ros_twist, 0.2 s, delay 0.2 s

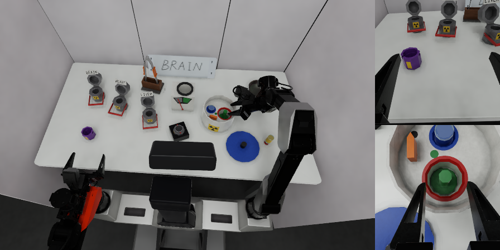R 382 -224 122, 22 67 -71, 95 -31 -1, 44. L 126 342 137, 100 -1 -2, -1 -100 -4, 103. Camera -125 -22 899, 48 0 -88, 3 -100 2

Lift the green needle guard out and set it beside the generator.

right_twist: {linear: {x: 0.022, y: 0.073, z: -0.091}, angular: {x: 0.01, y: -0.02, z: 0.00}}
right_gripper: {position: 0.035}
left_twist: {linear: {x: 0.000, y: 0.000, z: 0.000}, angular: {x: 0.00, y: 0.00, z: 0.00}}
left_gripper: {position: 0.103}
